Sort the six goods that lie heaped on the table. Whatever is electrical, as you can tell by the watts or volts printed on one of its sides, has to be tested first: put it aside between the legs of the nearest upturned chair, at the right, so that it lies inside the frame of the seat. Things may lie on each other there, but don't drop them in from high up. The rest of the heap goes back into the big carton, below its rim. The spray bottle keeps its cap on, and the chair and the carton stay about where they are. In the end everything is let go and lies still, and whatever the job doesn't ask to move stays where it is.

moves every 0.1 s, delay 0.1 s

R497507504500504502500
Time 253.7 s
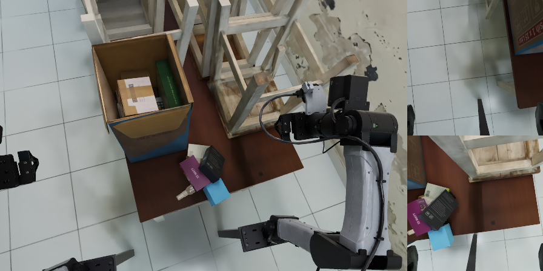C567 R582648323489590543598502521098 L411648289486589544598507517098

R495513508499507504500
R490524512499512506500
R486529516500514508500
R488521515502513507500
R489519514503514507500
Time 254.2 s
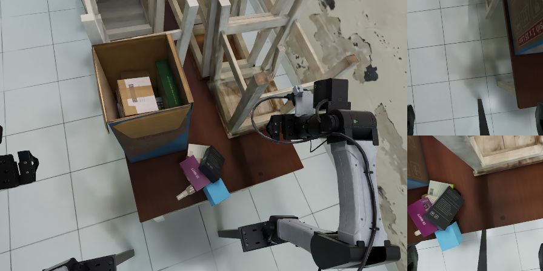C567 R579657324488592537599508514098 L411648289486589544598507517098

R488520514505514507500
R485529511503515507500
R485530509503516507500
R485527511505517508500
R486527511506517508500
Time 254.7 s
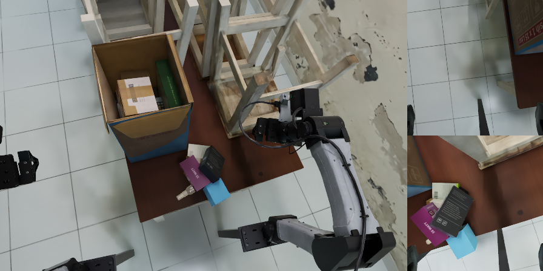C567 R574673326486593533599515498098 L411648289486589544598507517098

R491514511507513506500
R490514510508513506500
R489517510508514506500
R486527505506515506500
R490516507506512505500
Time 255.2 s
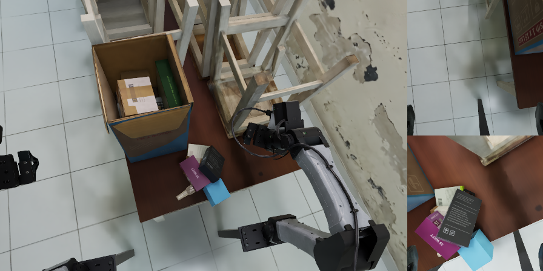C567 R569688325485593534596522482098 L411648289486589544598507517098

R490515509507513505500
R489517510507514506500
R486528505505514506500
R485531504504515507500
R484532505504515507500
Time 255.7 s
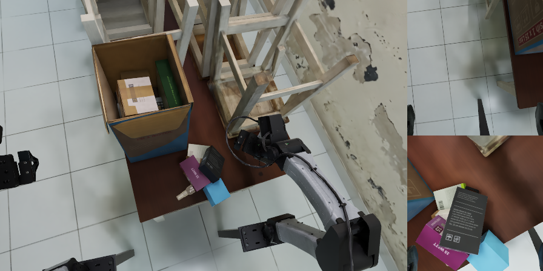C567 R564701323485592535591527469098 L411648289486589544598507517098

R484534506503516507500
R489522508503513505500
R488521507503512505500
R486523506502512506500
R483533500499512507500
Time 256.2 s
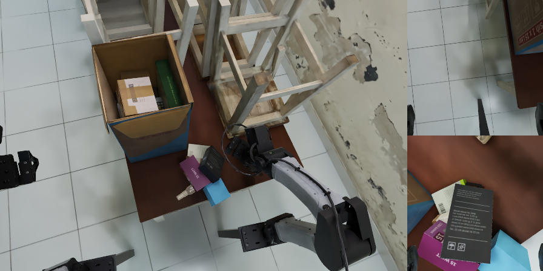C567 R559714321484592535584532457098 L411648289486589544598507517098

R488526500499510505500
R487524503501510506500
R484525505501509506500
R485526503500508505500
R486526503500507505500
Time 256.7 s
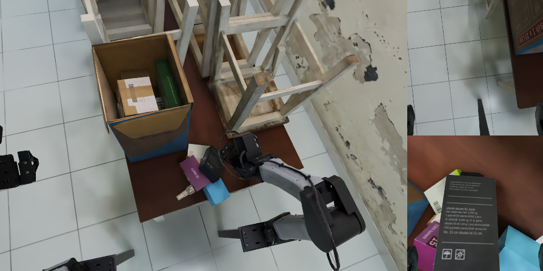C567 R554728318482593532578533447098 L411648289486589544598507517098

R486522507502507505500
R489515507503505504500
R490515507502504503500
R491513507502503503500
R492513506502503502500
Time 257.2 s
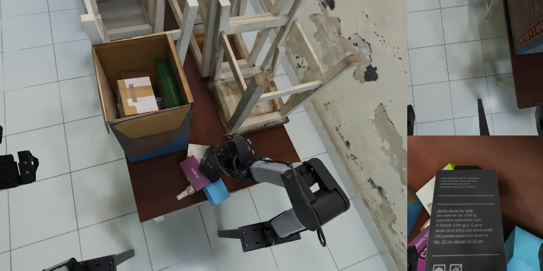C567 R551736318481593531574535443098 L411648289486589544598507517098

R493512505502502502500
R493509506
R495510504
R495508502
R496507502
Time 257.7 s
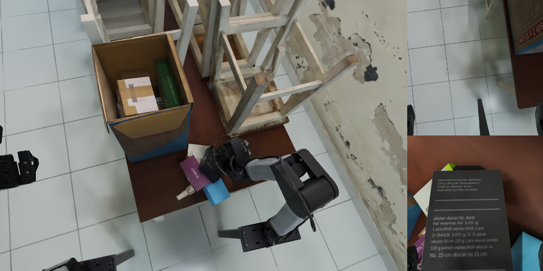C567 R549741319480593532573536442098 L411648289486589544598507517098

R496508502500501500500
R497510502
R497509502
R496505503
R496501505
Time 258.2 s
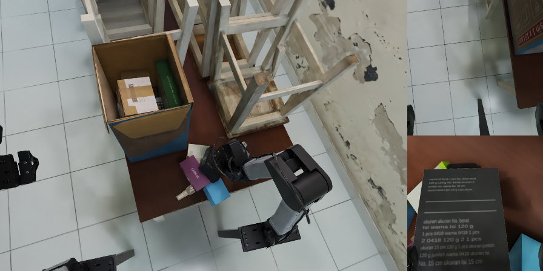C567 R549744318480593531573535441098 L411648289486589544598507517098

R496500504
R497500504
R497501503
R498500503
R498500503
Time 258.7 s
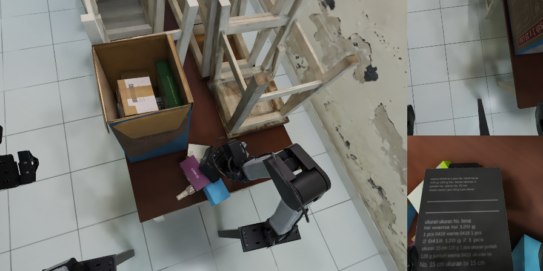C567 R548745319480593531573536441098 L411648289486589544598507517098

R499498504
R499498504
R500499503
hold
hold
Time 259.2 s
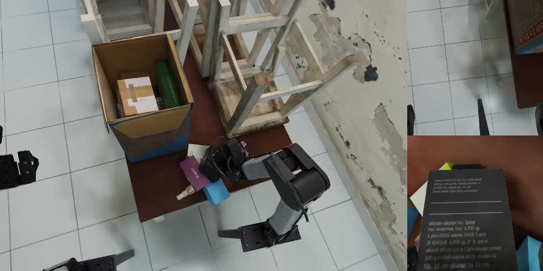C567 R548744320480592532572536441098 L411648289486589544598507517098

hold
R498500501
R495500502
R493500502
R494501501499499500500
R496501500
R498502499
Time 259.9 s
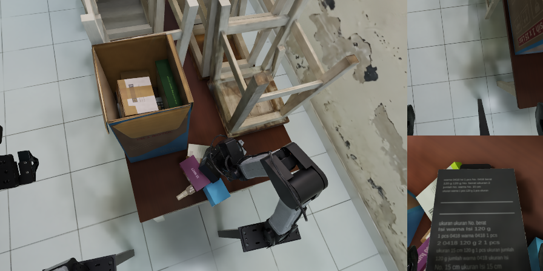C567 R546744321479592533572538442098 L411648289486589544598507517098

R499502497
R501502495
R502502495
R502502495
R502502495
R502502495
R502502495
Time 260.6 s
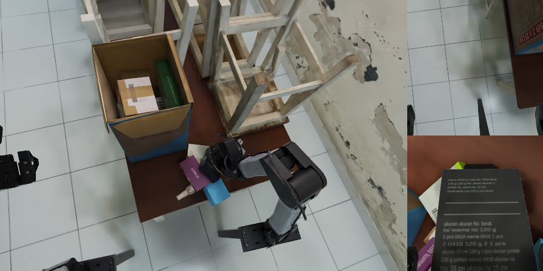C567 R545744322479592533572538442098 L411648289486589544598507517098

R502502496
R501501497
hold
hold
hold
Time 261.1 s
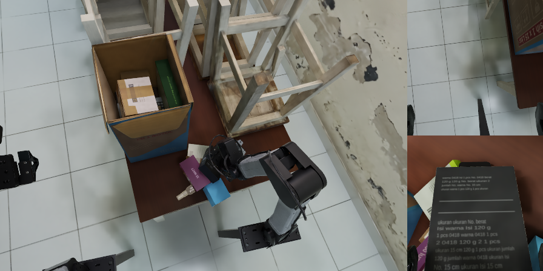C567 R545744321480593532573536442098 L411648289486589544598507517098

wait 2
R499501501501499501500
R499502502
R498504503
R498505504
R497506505
R495504508503499502500
R494503510503499503500
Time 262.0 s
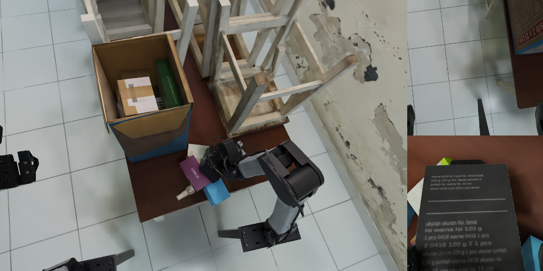C567 R546747320481593530573534441098 L411648289486589544598507517098

R494504510503499502500
R494504508502499502500
R495505506
R496504505
R497503504
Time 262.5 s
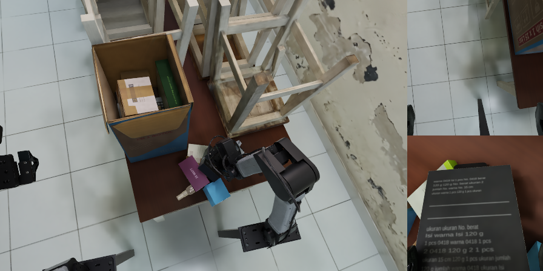C567 R545748321480593531573535441098 L411648289486589544598507517098

R497502503
R497501503
R497501503
R498501502
R498501502
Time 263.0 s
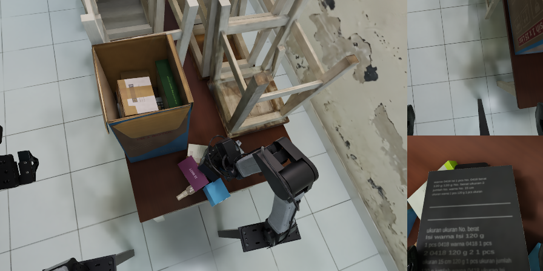C567 R545748322480593532573536441098 L411648289486589544598507517098

R498500501
hold
hold
hold
R498497503
R497495504
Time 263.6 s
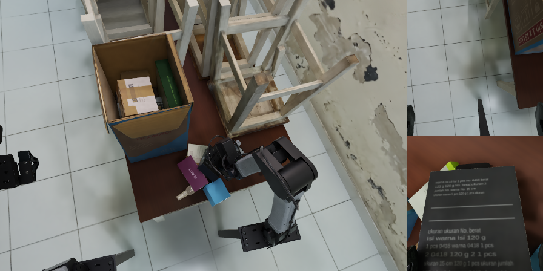C567 R545749322480592532573536442098 L411648289486589544598507517098

R497495504
R498496502
R501498500
R502498499
R502498499
R501498499
R501498499
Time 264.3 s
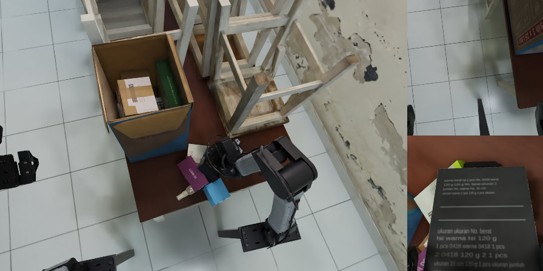C567 R543748323478592532573537443098 L411648289486589544598507517098

R501498500
R501498501
R500497501
R499497502
R499497502
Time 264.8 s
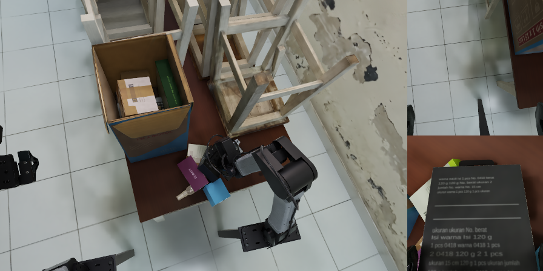C567 R544748322479593531574536443098 L411648289486589544598507517098

R499497502
R499497502
R499497502
R499497502
R499498501
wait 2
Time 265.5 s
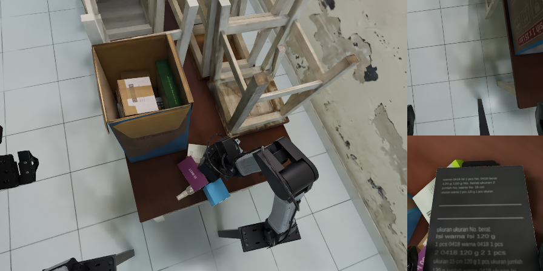C567 R544748323478592532573537443098 L411648289486589544598507517098

hold
R501502500500500498500
R502504501500500496500
R502505502501500495500
R503508502501500493500
R501511502501500494500
R499513502500499494500
R500516501499500495500
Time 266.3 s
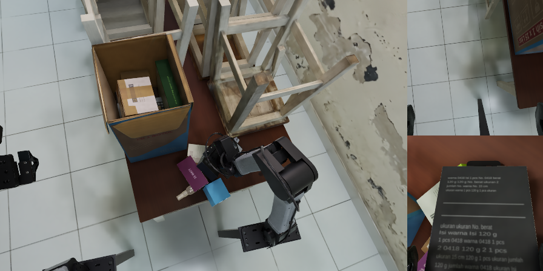C567 R543747325480592533574536444098 L411648289486589544598507517098

R502518499499500495500
R503519498499500496500
R503519498499500496500
R502518501500500497500
R501517503501500497500
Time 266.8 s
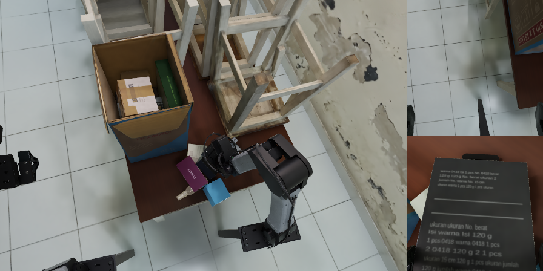C567 R542750325482593532575534443098 L411648289486589544598507517098

R501517502501500497500
R501516501500500497500
R502514501501500497500
R502512500501500497500
R503512499501500497500
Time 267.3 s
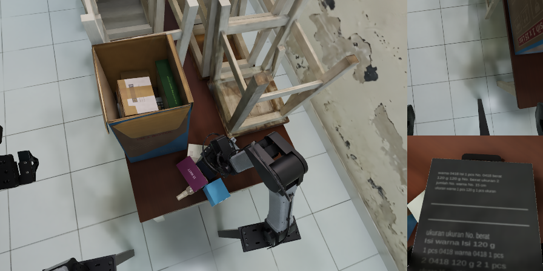C567 R542752326482593531575534443098 L411648289486589544598507517098

R503511499500500497500
R503512498500500497500
R503509498
R502505499501500498495
R501502501501500499495
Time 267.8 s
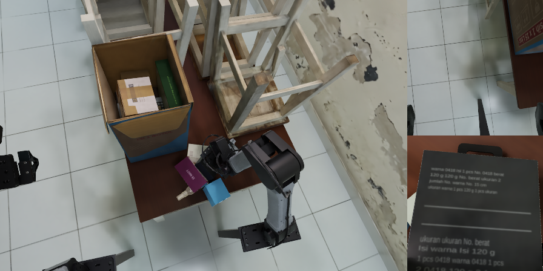C567 R542755325484594531576532443097 L411648289486589544598507517098

R501501500501500499490
R499500500500500500490
R499499500500500500490
R499500500500500501495
R499500500500500501495
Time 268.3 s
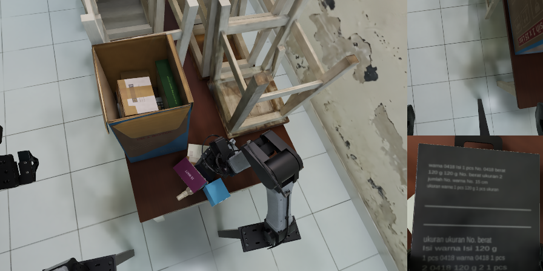C567 R543755325485594532576532443092 L411648289486589544598507517098

R500495501499500500495
R501491503499499500505
R502486505
R502481508
R501475510
R501471512
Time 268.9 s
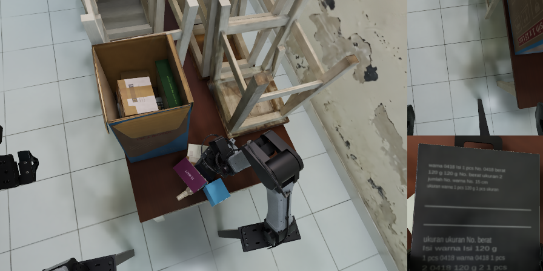C567 R543754326485594531577530444093 L411648289486589544598507517098

R502470514
R503471512
R503472511
R503471511499500502500
R502476508
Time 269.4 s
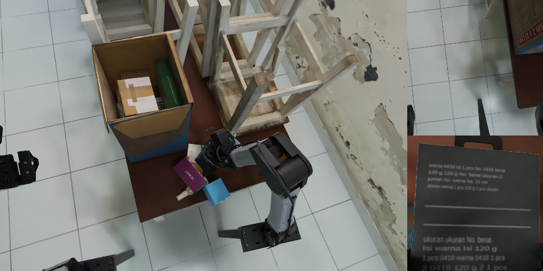C567 R543747330486594532577531444093 L411648289486589544598507517098

R502481504
R501486502
R501487501
R500486503
R500486504
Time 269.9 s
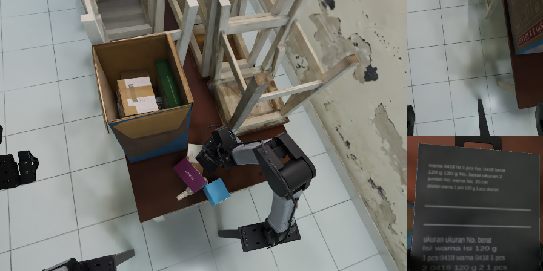C567 R543745331486594531577530444093 L411648289486589544598507517098

R500487504
R499491503
R499497501
hold
hold
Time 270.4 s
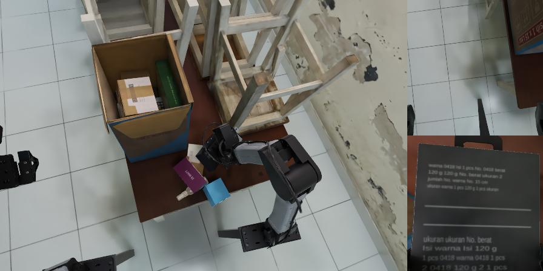C567 R543742332484593532576532444093 L411648289486589544598507517098

hold
hold
R509497496499500497500
R518494492499500495500
R530487489498499493500
R539483485499499490500
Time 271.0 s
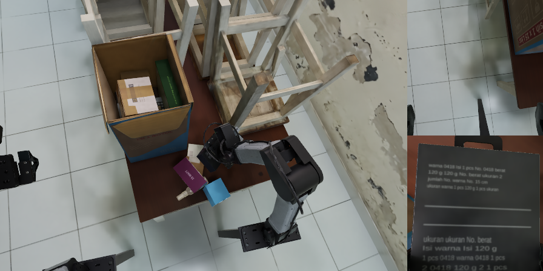C567 R545740332484594531577531444093 L411648289486589544598507517098

R533491484498499491500
R536494481497498488500
R540495480497497487500
R545492480498497486500
R548487486501496485500
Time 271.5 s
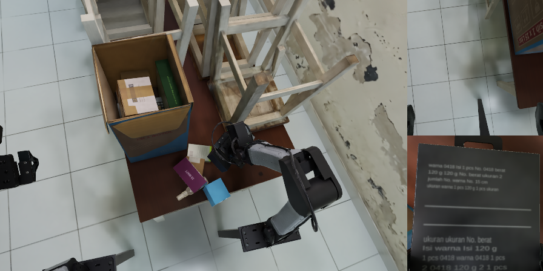C567 R556732330490594532580526446093 L411648289486589544598507517098

R547486490502494484500
R548486492503493483500
R548487496506492482500
R547488501508490481500
R539491502507491483500
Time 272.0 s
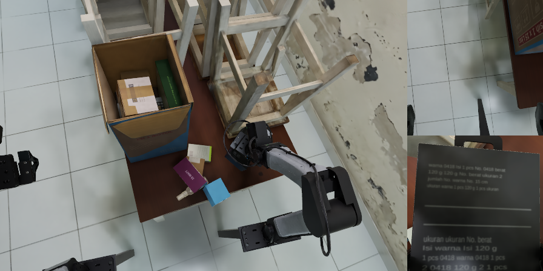C567 R572724330501592539586519452093 L411648289486589544598507517098

R536490511512488483500
R534487520517486484500
R533487527521485484500
R529485534524484485500
R521485538525483488500
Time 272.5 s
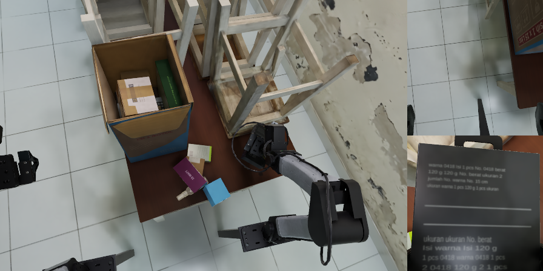C567 R586720333510586550594509466093 L411648289486589544598507517098

R515486539525482490500
R509490538524482493500
R505495535523482494500
R502495534523482496500
R501493535524483497500
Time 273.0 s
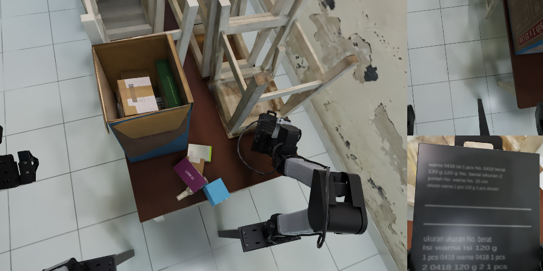C567 R593719344506571570599506485093 L411648289486589544598507517098

R499490537525482498500
R498489538526482498500
R497488541527480499500
R496484545530480500500
R496480548531479501500
